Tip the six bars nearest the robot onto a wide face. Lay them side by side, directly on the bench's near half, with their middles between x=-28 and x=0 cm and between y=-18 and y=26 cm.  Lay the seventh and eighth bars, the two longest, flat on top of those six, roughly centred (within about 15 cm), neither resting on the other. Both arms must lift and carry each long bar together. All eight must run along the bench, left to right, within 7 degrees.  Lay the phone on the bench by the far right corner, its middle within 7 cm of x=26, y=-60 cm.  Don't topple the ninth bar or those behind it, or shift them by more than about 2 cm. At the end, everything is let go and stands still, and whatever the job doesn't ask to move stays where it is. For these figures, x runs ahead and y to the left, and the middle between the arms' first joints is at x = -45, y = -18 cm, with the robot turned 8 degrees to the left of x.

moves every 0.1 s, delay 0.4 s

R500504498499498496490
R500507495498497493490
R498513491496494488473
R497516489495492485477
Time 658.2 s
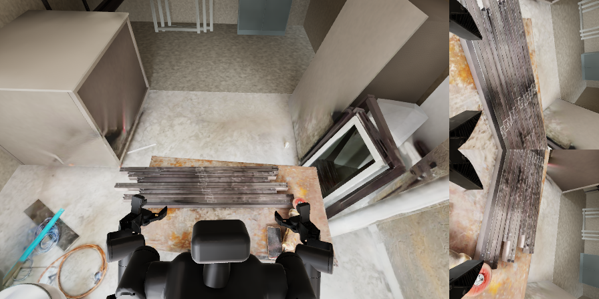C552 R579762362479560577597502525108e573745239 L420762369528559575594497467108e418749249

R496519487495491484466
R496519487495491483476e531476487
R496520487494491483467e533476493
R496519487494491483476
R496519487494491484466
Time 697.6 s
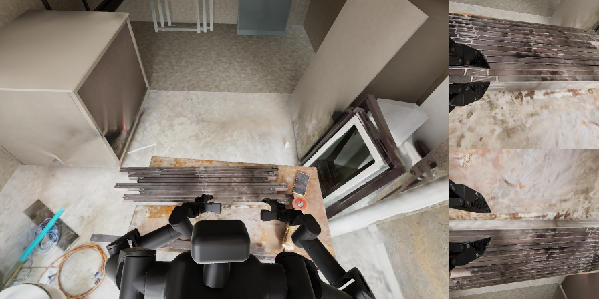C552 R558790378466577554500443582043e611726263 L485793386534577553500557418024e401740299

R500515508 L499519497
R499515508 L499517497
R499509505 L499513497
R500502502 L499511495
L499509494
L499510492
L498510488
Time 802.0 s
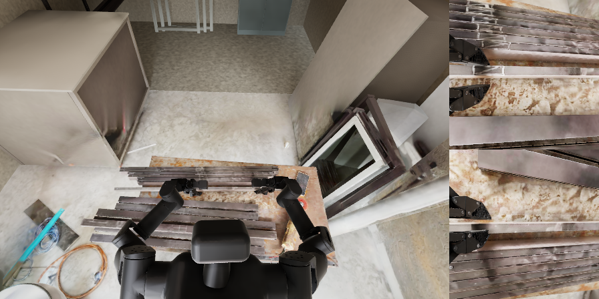C552 R552802409466590528499470595019e592732306 L467803407534588532501534406033e408738310

R500501499499500500491 L502500499499501500491
R501501499499500500491 L502500498500500500491
L502500498
R500500499 L502499498
R500497498 L502496497
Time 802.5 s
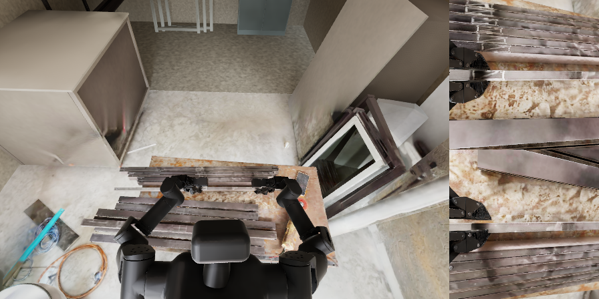C552 R552802409466590528499470595017e592732306 L467802409534590528501529404017e409737313

R500494497 L502492497
R501490497 L502489497
R501487498 L503487497
R501491500 L502490499
R500494502 L502494501
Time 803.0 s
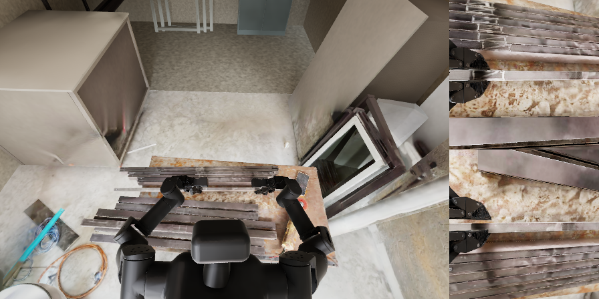C552 R552802408466590526499472596017e592732305 L467802407533590527501529404017e409737313

R500496502 L502496501
R500496502 L502496502
R500496503 L502496502
R500496503 L502496502
R500496503 L502496502
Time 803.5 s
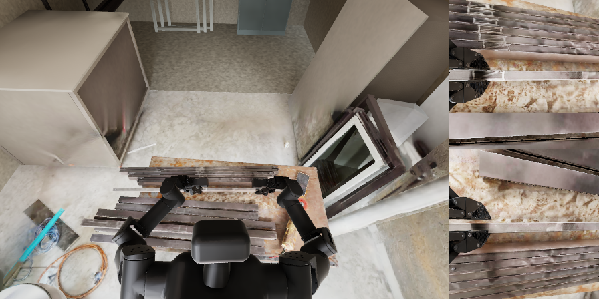C552 R552799407466590526499472596017e593732304 L467800406533590527501529404017e408737312

R500496503 L502496502
R500496503 L502496502
R500497502 L502496501
R500498502 L502497501
L501498500
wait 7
R496492496502500500490 L497492495501501499490
R492484491504500500490 L493485491503501499490
R487482482506500500490 L488483483505500500490
R483483475507500499490 L484485476506500500490
R483487476506500499490 L484489477505501500490
